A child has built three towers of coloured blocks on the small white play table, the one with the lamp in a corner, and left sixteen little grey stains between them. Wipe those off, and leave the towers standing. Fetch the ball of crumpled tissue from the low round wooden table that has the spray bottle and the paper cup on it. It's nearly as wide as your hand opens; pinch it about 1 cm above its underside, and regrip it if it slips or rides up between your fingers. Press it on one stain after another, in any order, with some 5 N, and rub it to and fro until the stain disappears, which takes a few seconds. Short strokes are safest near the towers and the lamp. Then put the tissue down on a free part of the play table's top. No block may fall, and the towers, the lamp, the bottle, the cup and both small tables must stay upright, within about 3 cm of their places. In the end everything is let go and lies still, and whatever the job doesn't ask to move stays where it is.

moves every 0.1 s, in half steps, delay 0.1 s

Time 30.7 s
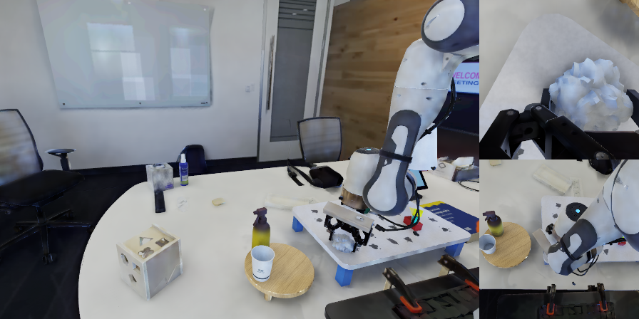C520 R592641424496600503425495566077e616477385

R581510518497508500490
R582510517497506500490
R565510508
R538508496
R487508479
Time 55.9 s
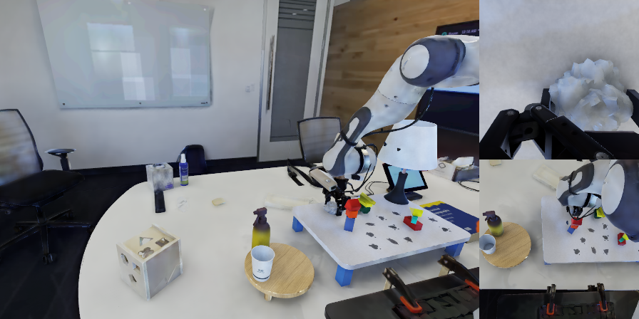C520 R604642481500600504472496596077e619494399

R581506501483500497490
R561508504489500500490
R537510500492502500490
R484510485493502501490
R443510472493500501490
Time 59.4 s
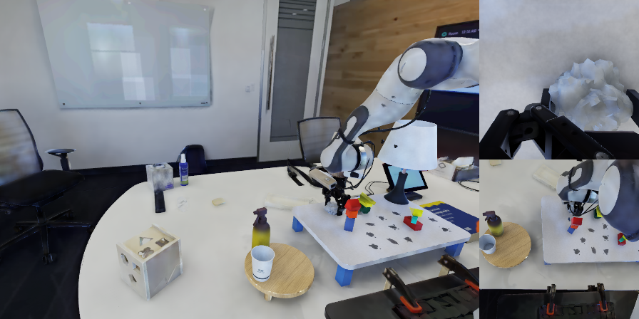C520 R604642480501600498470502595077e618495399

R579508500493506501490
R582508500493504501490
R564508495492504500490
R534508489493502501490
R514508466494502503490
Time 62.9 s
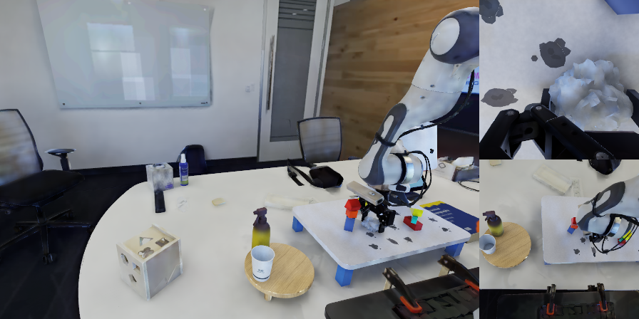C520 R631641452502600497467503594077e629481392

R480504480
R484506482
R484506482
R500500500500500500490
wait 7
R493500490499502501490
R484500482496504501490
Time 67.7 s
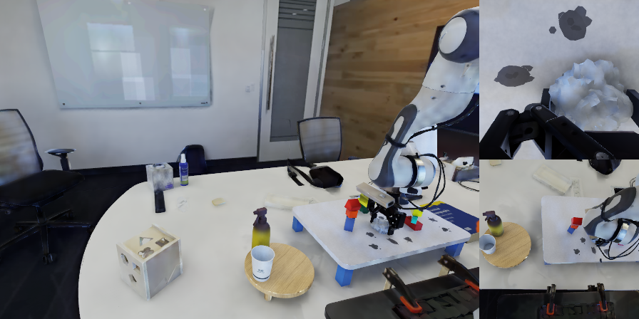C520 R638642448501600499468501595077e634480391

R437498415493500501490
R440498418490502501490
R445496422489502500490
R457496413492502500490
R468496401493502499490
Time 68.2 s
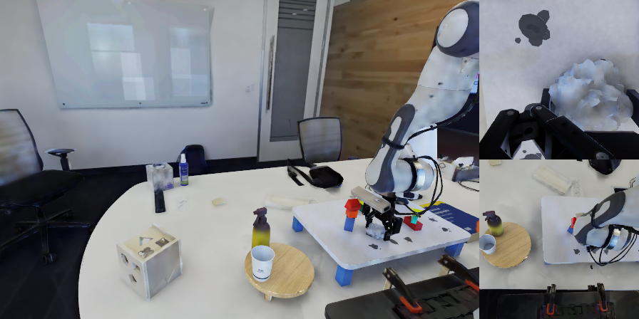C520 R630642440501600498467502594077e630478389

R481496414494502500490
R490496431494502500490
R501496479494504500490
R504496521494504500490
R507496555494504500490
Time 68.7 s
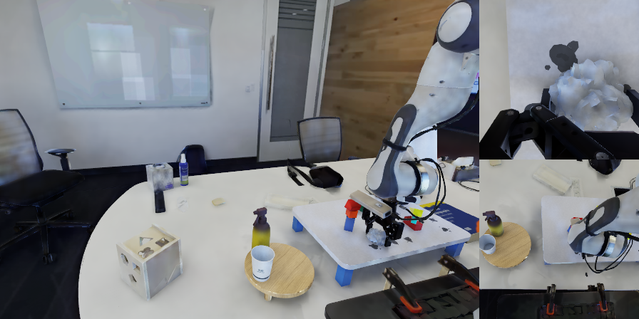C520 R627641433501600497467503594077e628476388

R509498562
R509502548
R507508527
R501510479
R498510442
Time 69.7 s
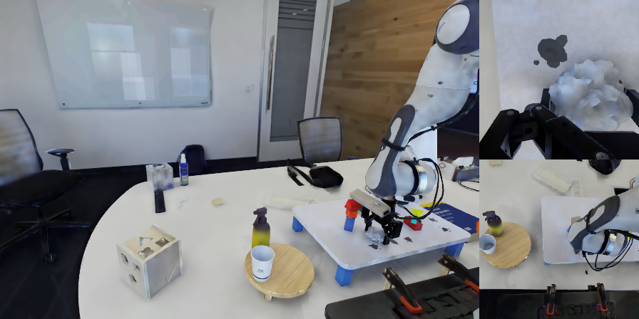C520 R627642434501600498468502595077e628477388

R503500514492502500490
R504500547493502499490
R504500555494502500490
R506502545
R506508525
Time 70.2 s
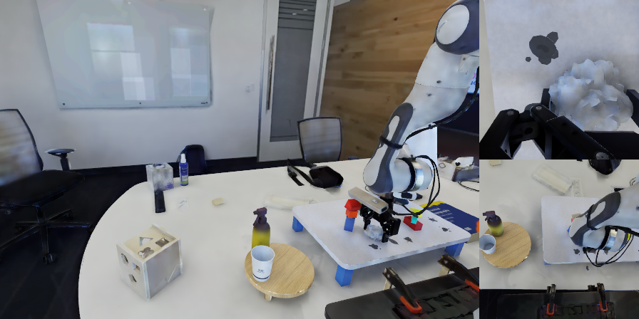C520 R627641439501600496468504595077e628477388

R504510479
R500508443
R497508412
R495508405
R495506411492500500490
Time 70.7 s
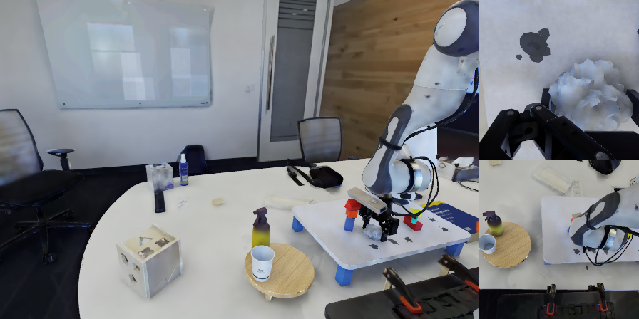C520 R627642439501600499468501595077e628478389

R497504426492500500490
R500502472492502500490
R503502511492502500490
R506500545492502500490
R507500552493502501490
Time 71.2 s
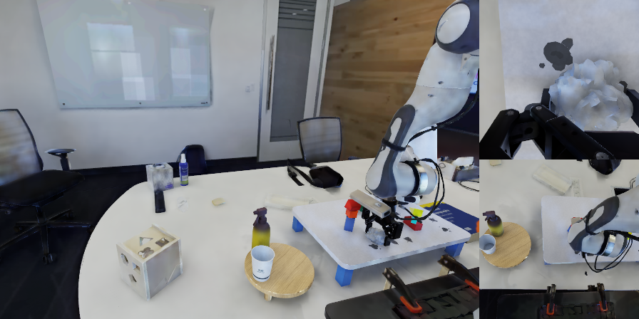C520 R627641435501600497468503595077e628477388

R507502544
R507508524
R501510479
R497508443
R494508412
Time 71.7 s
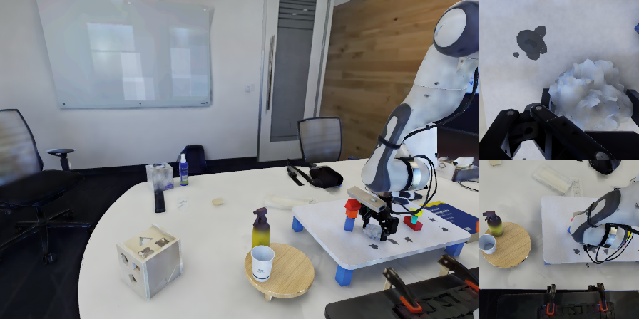C520 R628642441501600497469503595077e628478389

R493506405
R493504411492498500490
R494502426490498499490
R498502473492498500490
R504502513492500500490
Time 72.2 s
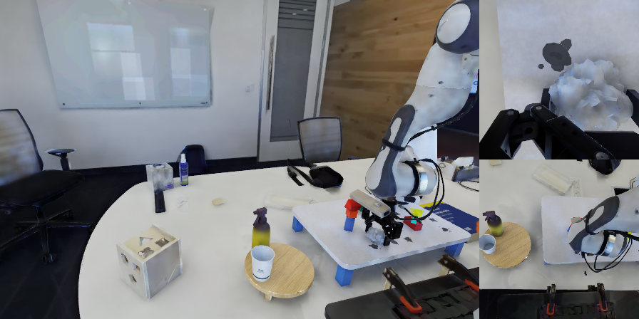C520 R627642434500600498468502595077e628477388

R509502548493500499490
R510500555494500500490
R510504547
R507508524
R503510477
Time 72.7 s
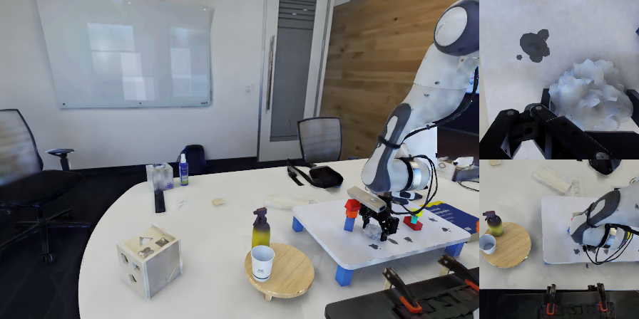C520 R627641440501600497469503595077e628478389

R498508442
R497508415
R495506405
R495504411492498500490
R497502426490498499490
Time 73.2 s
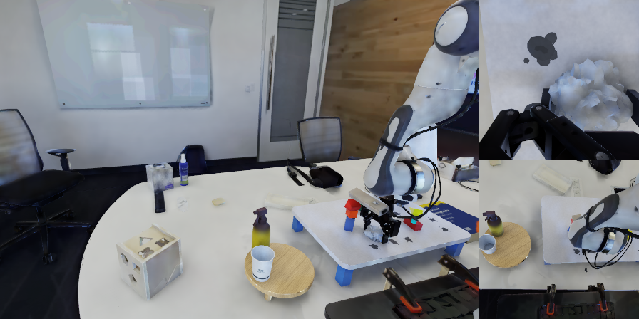C520 R627642436501600499469501595077e628477388

R495502428492504500490
R495500422492510500490
R490500417493510501490
R484500417492508500490
R484498425494506500490
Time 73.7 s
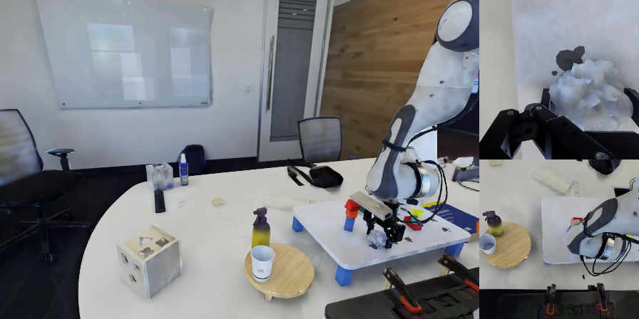C520 R626642429500600498471502596077e627476387

R481498434493504499490
R480498441494504500490
R480496449494502500490
R480496452
R479496453494502500490
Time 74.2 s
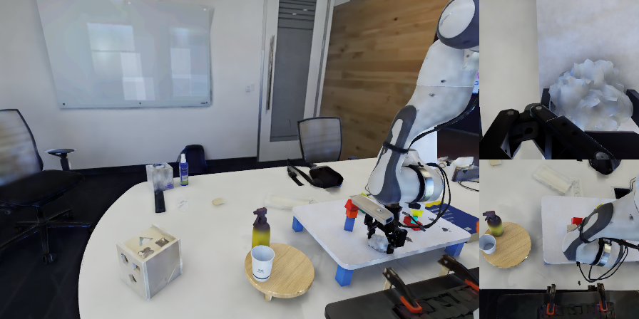C520 R624642424500600497471503596077e626475386

R479496453494502500490
R480496458
R484496462
R489496466
R491496469
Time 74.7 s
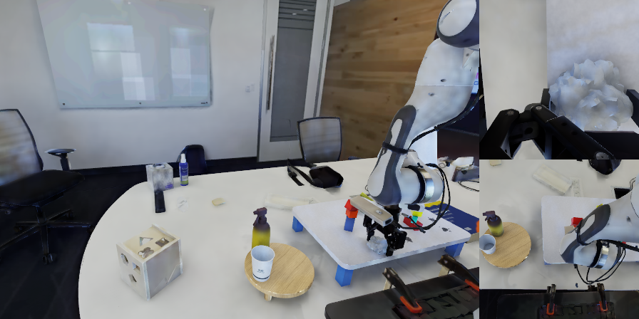C520 R622641422500600497471503596077e624474385

R493496470
R500500500500500500490
hold
hold
hold
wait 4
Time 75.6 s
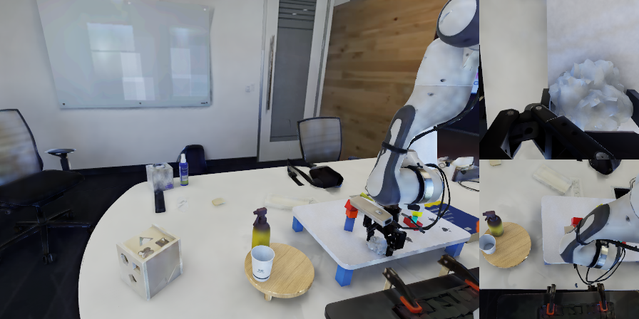C520 R622641421500600497472503596077e624474385

hold
hold
hold
R477500480499500499490
R453502462496502499490
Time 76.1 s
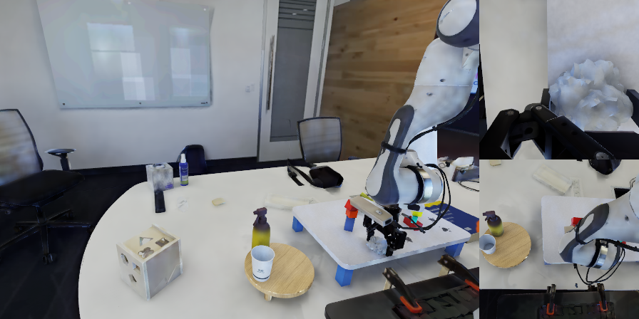C520 R622641421500600497471503596077e623474385

R447502456
R457502458
R473502462
R517500477
R552498490
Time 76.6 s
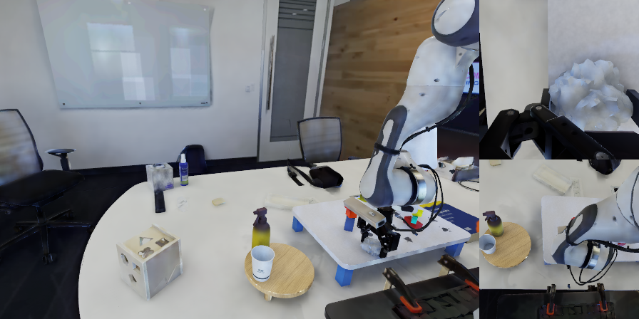C520 R616641420500600497471503596077e620474384

R581498498
R585498500
R569496495
R544496493
R491498480
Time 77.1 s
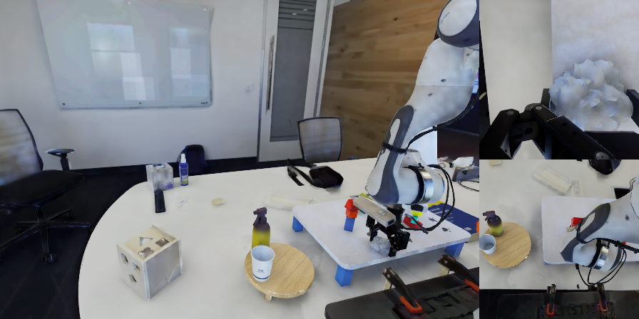C520 R626641421500600497473503596077e624474385

R450500471
R422502462
R422502462
R442502465
R466500469
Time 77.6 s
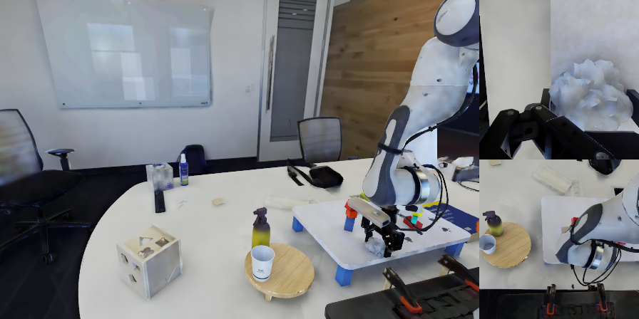C520 R619641420501600497471504596077e621474384

R513500482
R548498494
R578498504
R581498504
R565498503
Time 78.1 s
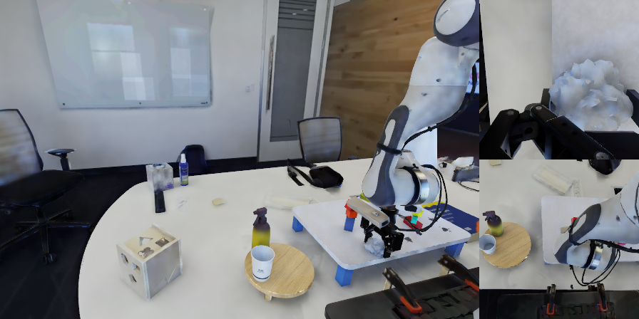C520 R620641420501600496472504596077e621474384

R540498497
R491498486
R452500475
R422502468
R423504466
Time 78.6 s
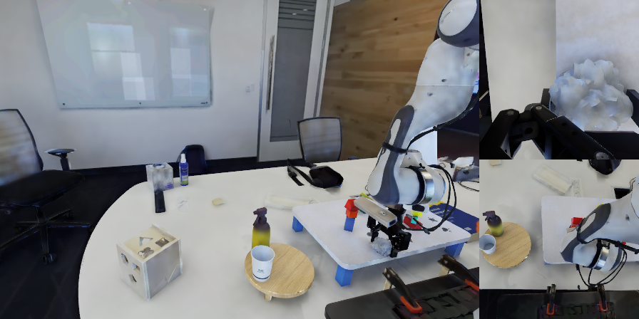C520 R623641420501600496472504596077e623474385

R442502468
R466502472
R513502484
R549502498
R578502507
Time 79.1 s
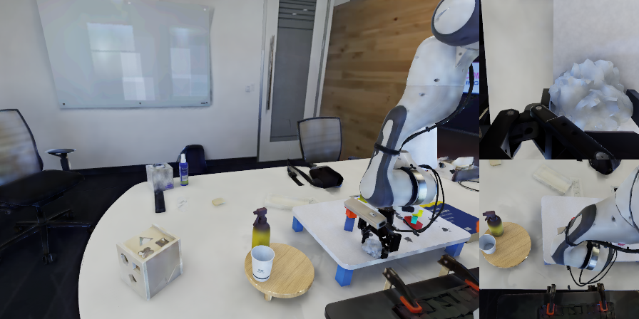C520 R617642419501600496471504596077e620474384

R582502508
R564502504
R541500498
R491502486
R452502478
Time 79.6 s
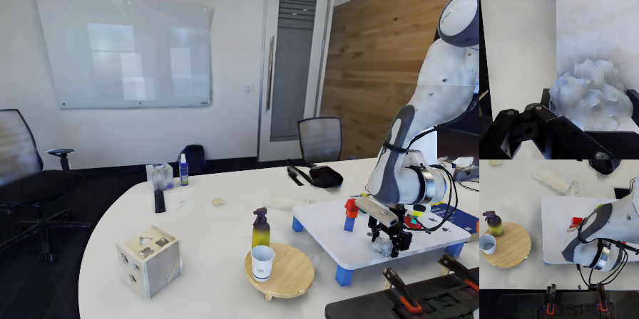C520 R626642420500600496473504596077e624474385

R422504468
R422504468
R440504469
R465502473
R501502487500518500490
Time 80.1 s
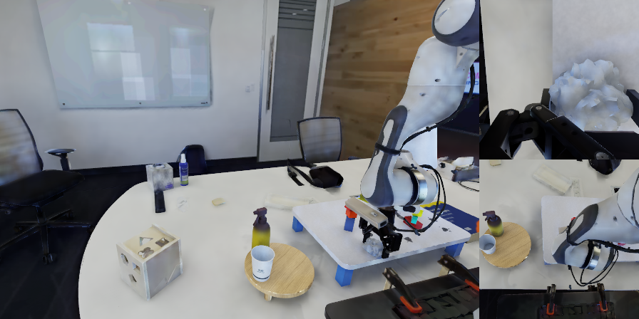C520 R616642418501600496471504595077e620474384

R527504504501536501490
R537506517503542500490
R540506528504544501490
R534508545501542501490
R526510559499542501490
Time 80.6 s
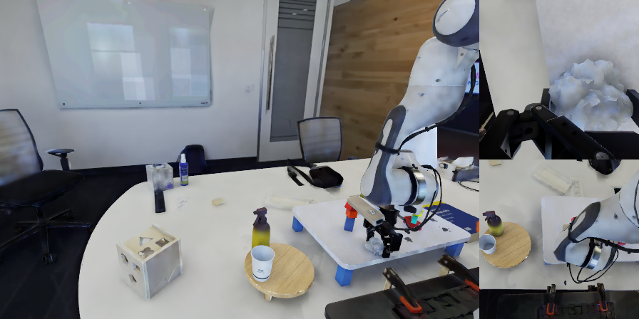C520 R621642421500600498490502599077e621475385

R520510568496546501490
R517510571493550501490
R533512569493544501490
R548510568494536500490
R544512549496528499490
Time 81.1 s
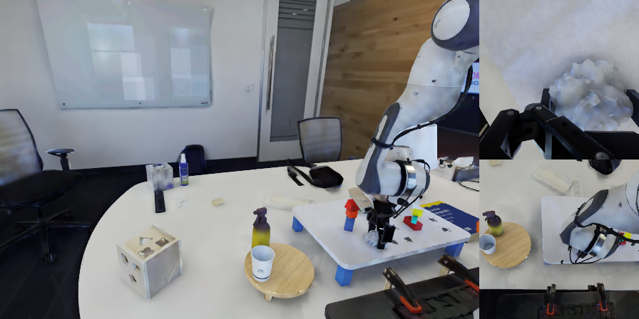C520 R624641431498600497513503599077e622476386

R531514528497526500490
R493512493497520500490
R464512465497514500490
R440510444497510500490
R438510438494506500490
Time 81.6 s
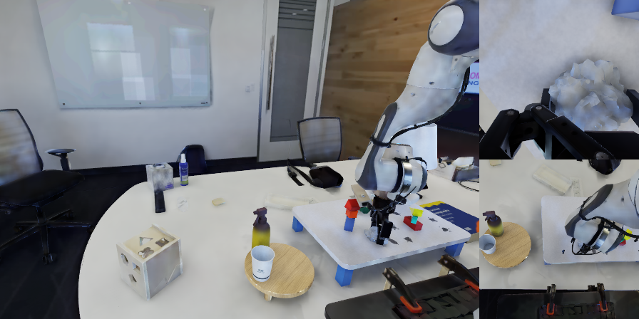C520 R626642436498600498524502597077e622477387

R447508442494504500490
R463504449492502500490
R501502476493504501490
R531500500493504501490
R558500521493504501490
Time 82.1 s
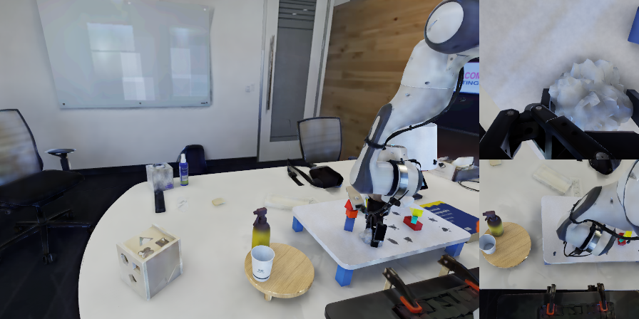C520 R621642433499600499524502597077e619477387

R562500525493504501490
R555500521493502501490
R535502513
R491504486
R462506462
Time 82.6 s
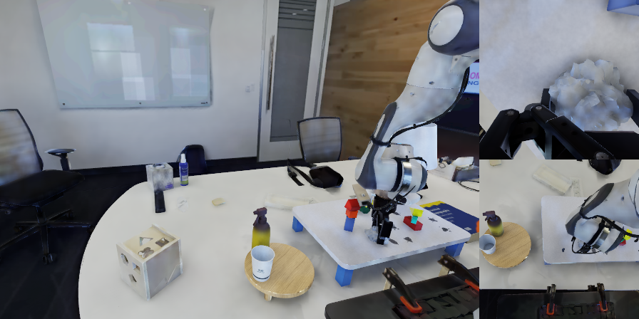C520 R628642436498600497527503596077e622477387

R438506444
R436504439
R449502444
R466500452494502500490
R504500482494504500490
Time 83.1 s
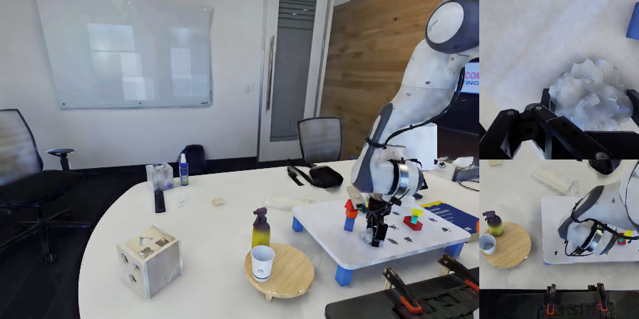C520 R621642433498600498524502597077e620477387

R534498506494504500490
R558500527494504500490
R562500531494504500490
R551504525
R531508514
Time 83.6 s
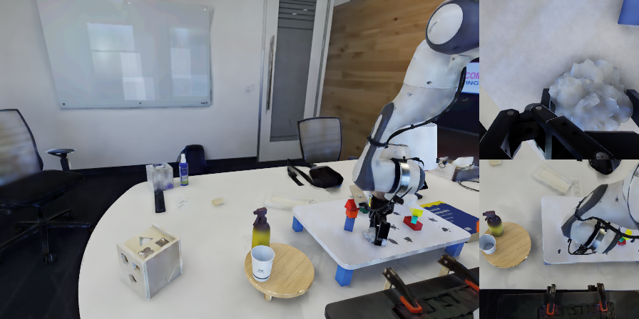C520 R627642435499600497526503596077e621477387

R491508486
R463508463
R446508449
R436506439
R445504442
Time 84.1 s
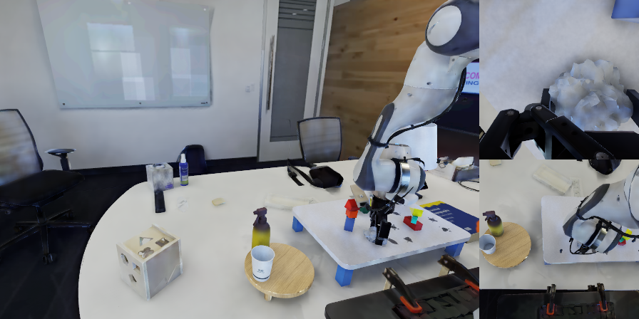C520 R625642435499600498525502597077e621477387

R462502448493502501490
R490500462494502503490
R511498472496504501490
R518498476
R527496479497504500490
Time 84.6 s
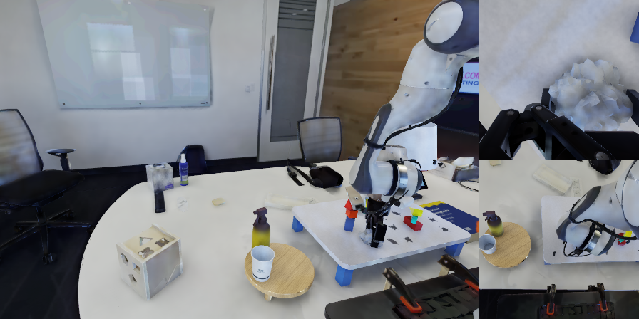C520 R621642432499600498524502597077e619477386

R532496481
R535496484500502500490
R537496486
R537496489
R532496490
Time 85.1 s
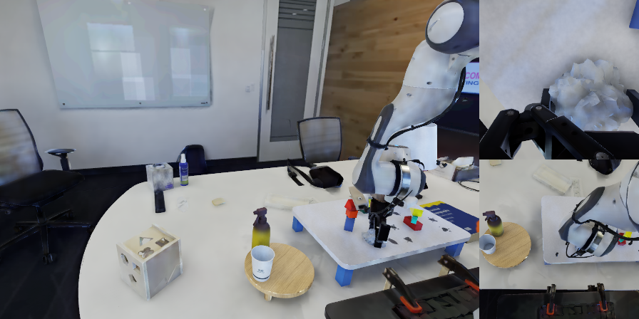C520 R625642432499600498525502597077e620477387

R528496491
R521496490
R517494491
R516494490
R516494490
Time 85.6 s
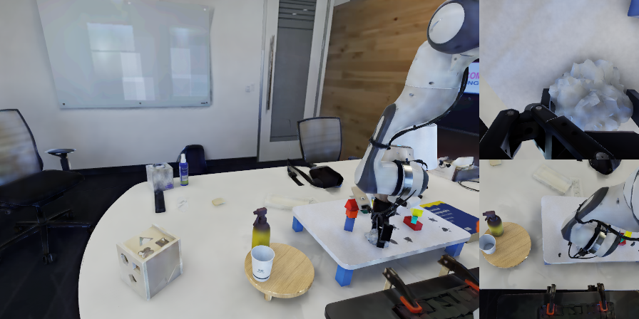C520 R626642432499600498525502597077e623477387

R500500500
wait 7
R528500503503502500490
R555500504506502500490
R571500508507502499490
R582498511507500499490
R579500514506500497490
R569502518507498499490
R568502514507498499490
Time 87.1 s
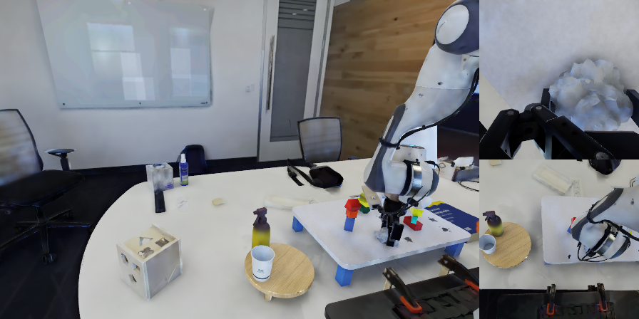C520 R637641435500600502527498596077e628477388

R574504508
R557506505
R537506503
R486508506
R443508509
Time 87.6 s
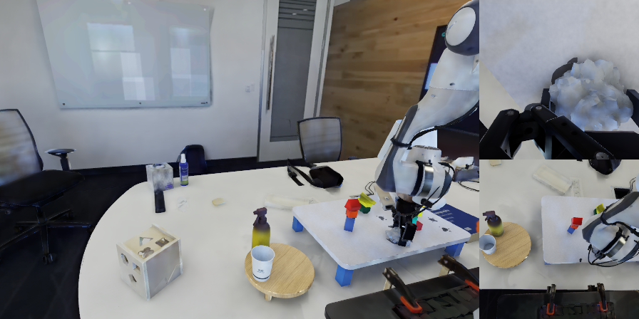C520 R647642435500600504528496596077e634477389

R414510513
R414510510
R438510506
R467512502
R521510498
